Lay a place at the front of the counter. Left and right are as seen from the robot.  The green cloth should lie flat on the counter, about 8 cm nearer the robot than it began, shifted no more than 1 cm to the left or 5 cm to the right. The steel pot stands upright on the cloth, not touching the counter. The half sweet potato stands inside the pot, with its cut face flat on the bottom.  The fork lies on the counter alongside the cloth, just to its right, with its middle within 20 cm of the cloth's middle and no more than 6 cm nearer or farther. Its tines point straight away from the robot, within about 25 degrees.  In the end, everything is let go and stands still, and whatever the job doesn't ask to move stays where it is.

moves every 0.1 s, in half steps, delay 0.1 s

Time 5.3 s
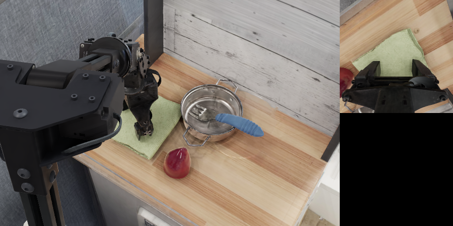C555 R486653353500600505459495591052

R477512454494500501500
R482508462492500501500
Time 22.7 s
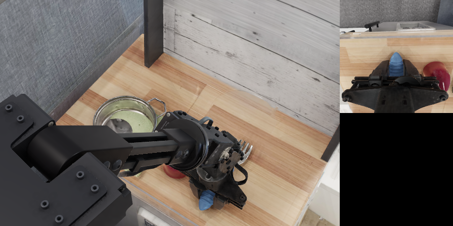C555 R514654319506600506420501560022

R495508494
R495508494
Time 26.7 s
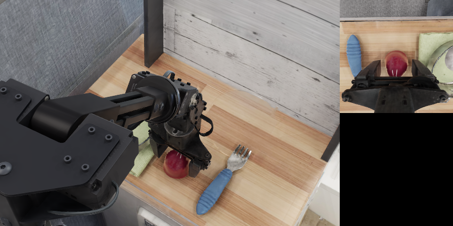C555 R502652333500600502419499559051

R495506492
R495504494
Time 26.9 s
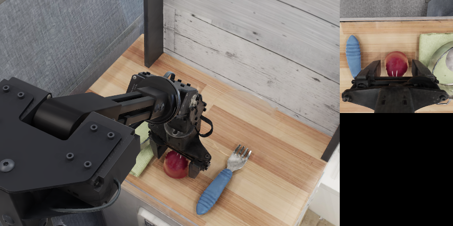C555 R502653333500600501419499559051

R497504494
R497504494
R498504496
hold
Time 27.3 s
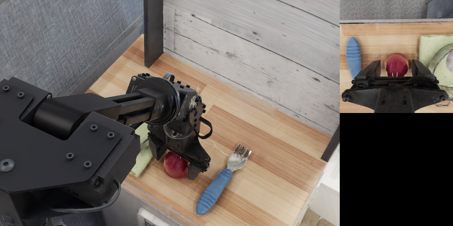C555 R502653333500600501419499559051

hold
R500502498498500500494
R500502498498500500494
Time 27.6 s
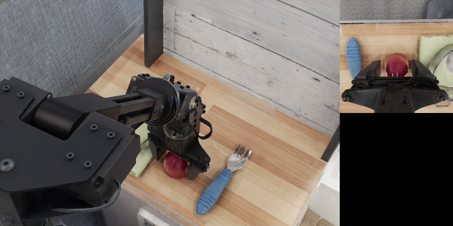C555 R502653333500600501419499559051

R500500500500500500488
R500500500500500500488
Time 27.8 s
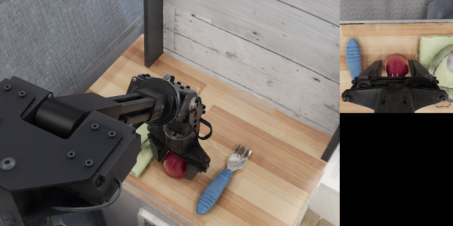C555 R502653332500600501419499559044

R500500500500500500488
R500500500500500500488
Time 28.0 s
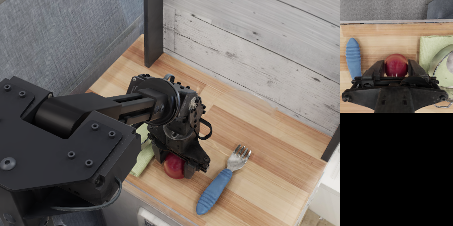C555 R502653332500600501419499559038

R500500500500500500488
R500500500500500500488
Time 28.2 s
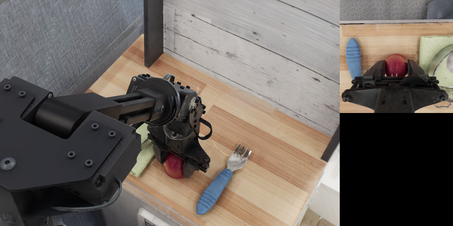C555 R502653332500600501419499559036

R500500500500500500494
R500500500500500500494
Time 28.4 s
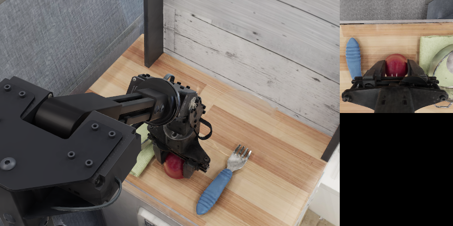C555 R502653332500600501419499559036

R504476502500500500494
R508452503500500500504
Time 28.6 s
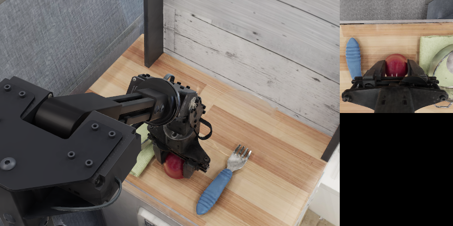C555 R502653332500600501419499559036

R511440505
R513430513506500497500
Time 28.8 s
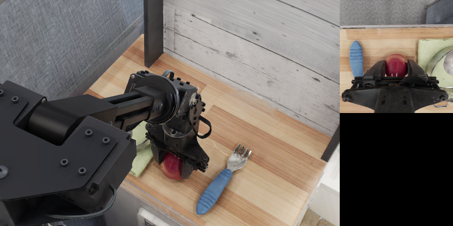C555 R501650332498600498419499559036

R509454509
R509480505
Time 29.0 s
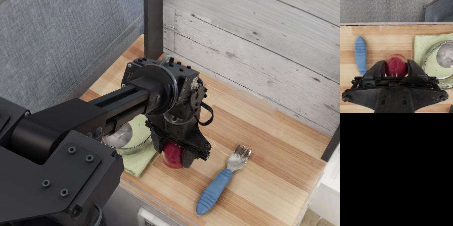C555 R501644333498600499419499558036

R506492501
R506492503
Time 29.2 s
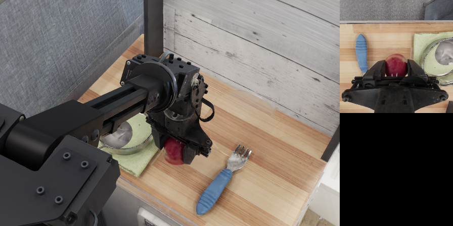C555 R502643333498600500418499558036

R506492501
R506492501
R504494502
R502496502
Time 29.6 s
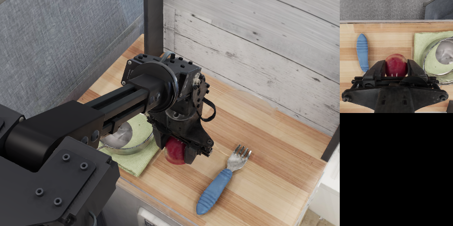C555 R502643333498600500419499558036

hold
hold
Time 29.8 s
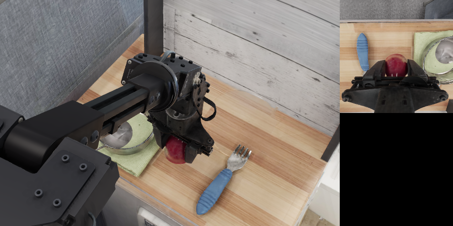C555 R502643333499600500419499558036

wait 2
R485490510
R470482519
R445480538
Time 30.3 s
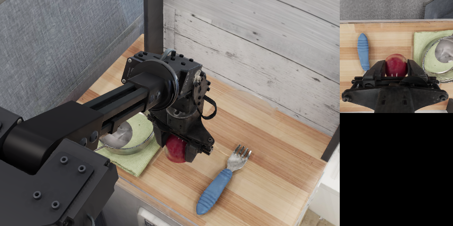C555 R502641333498600500419499559036

R421484552
R415496555
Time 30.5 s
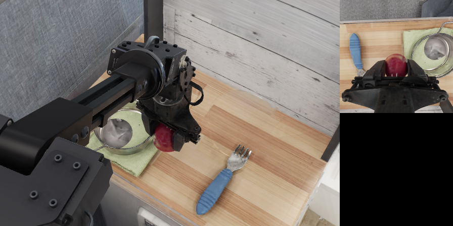C555 R498640336499600501421499561036

R419510550
R443530532
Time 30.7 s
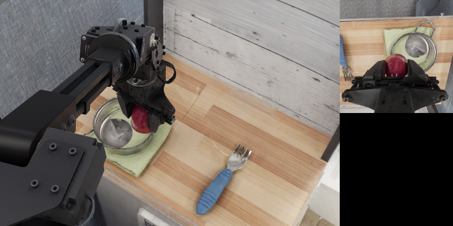C555 R489637344499600503420497560036

R466542518
R484556506
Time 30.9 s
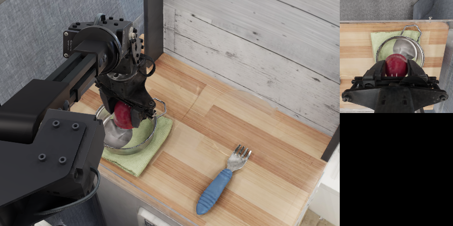C555 R484639346498600501419498558036

R492564501
R493556495
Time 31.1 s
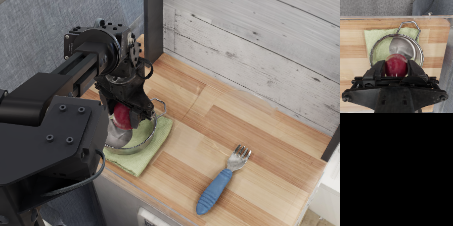C555 R483643348499600503419497558036

R493544491
R493524495
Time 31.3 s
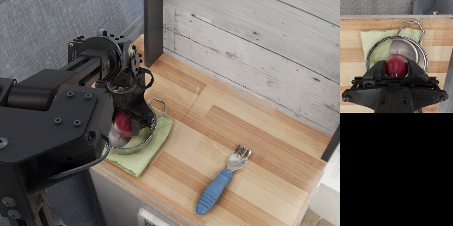C555 R483648348499600502419498558036

R493514493
R493510495
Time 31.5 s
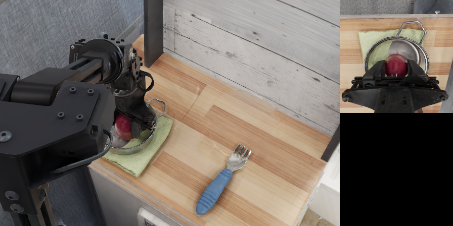C555 R483650348499600502419498558036

R493510495
R493510495
R493510495
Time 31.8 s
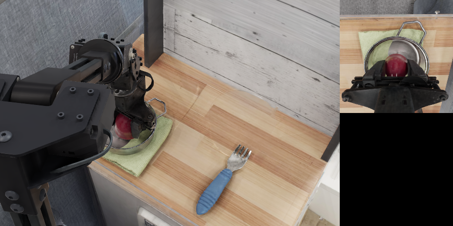C555 R483650348499600502419498558036

R495508494
R498506496
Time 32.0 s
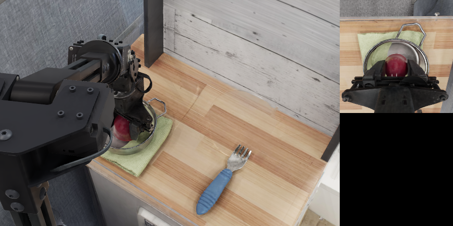C555 R482651347499600501419498558036

hold
hold
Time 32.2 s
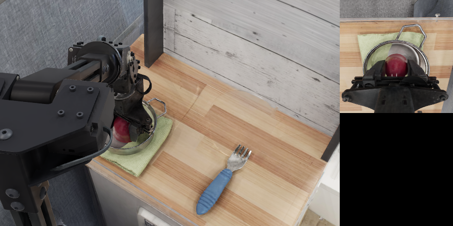C555 R482651347499600501419498558036

hold
R500500500500500500514
R500500500500500500509
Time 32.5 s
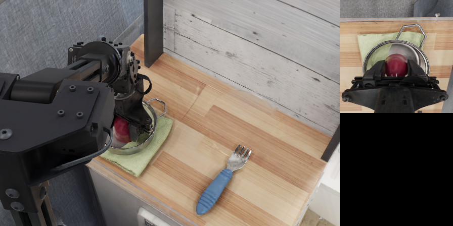C555 R482651347499600501419498559036

hold
hold
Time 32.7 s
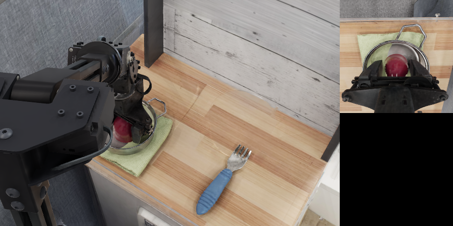C555 R482651347499600501419498558046

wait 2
R500476502
R500454504
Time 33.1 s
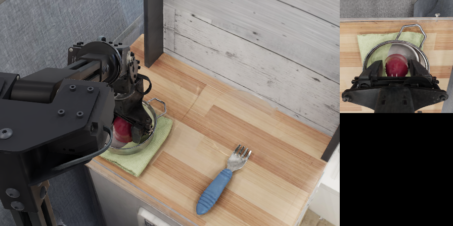C555 R482651347499600500419499558045

R501418510
R502386522
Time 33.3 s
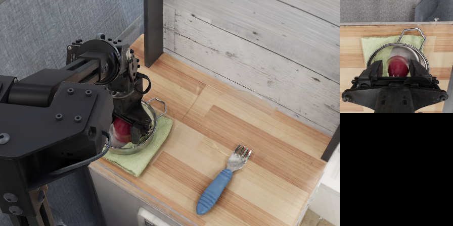C555 R482650346498600498419500558045

R499398532508500497500
R498424536506502497500
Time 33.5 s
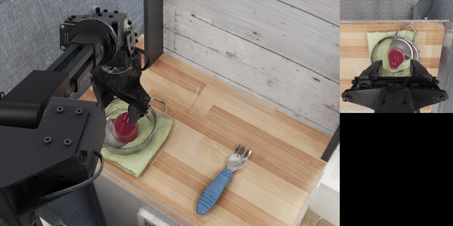C555 R482637348498600498419500558045

R496460522
R499482510
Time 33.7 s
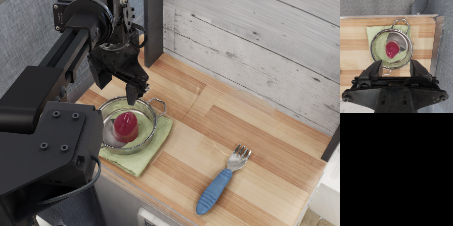C555 R482631351499600500419499559045

R500492502
R500492502
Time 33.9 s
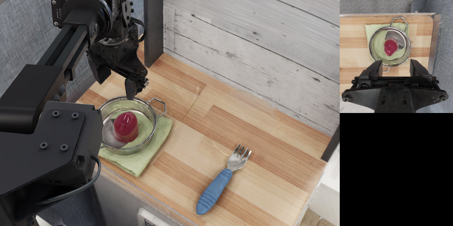C555 R482630352499600500419499559045

R500492502
R500492502
R500494502
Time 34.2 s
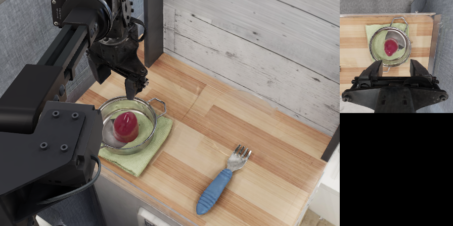C555 R482630352499600500419499559045

hold
hold
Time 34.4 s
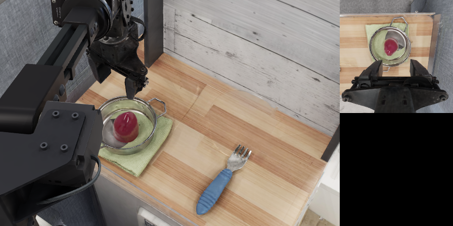C555 R482630352499600500419499559045

hold
hold
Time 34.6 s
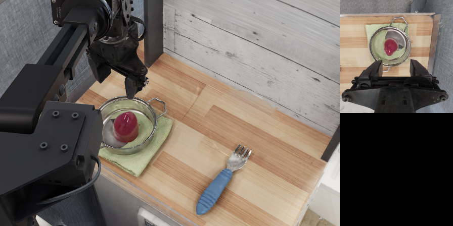C555 R482630352499600500419499559045

hold
hold
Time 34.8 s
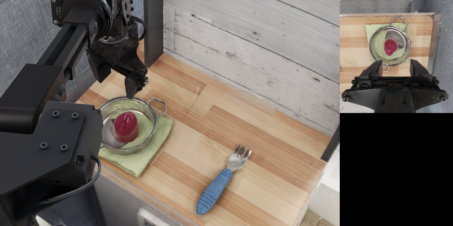C555 R482630352499600500419499559045

hold
hold
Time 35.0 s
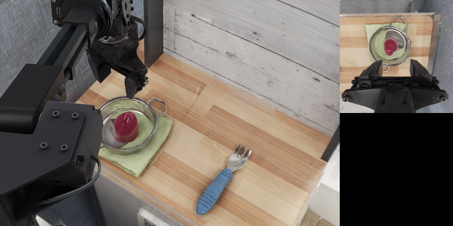C555 R482630352499600500419499559045

hold
hold
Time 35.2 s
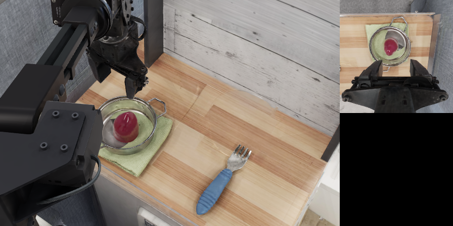C555 R482630352499600500419499559045

hold
hold
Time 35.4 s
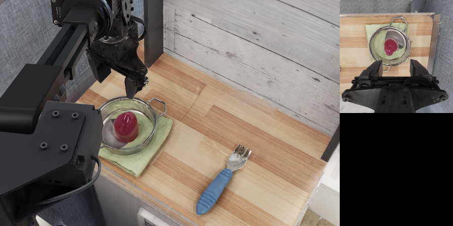C555 R482630352499600500419499559045

done
